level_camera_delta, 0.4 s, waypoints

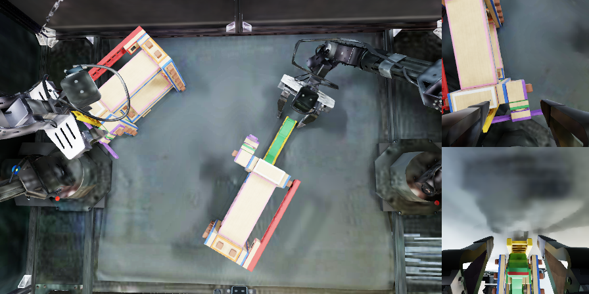R 149 843 166, -37 70 -62, 86 1 -50, 56. L -300 605 120, 26 95 18, 55 1 -84, 56. Camera 862, -6 99 10, 100 6 0

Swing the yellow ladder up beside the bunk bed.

R501502494499499499458 L501500501500500500501
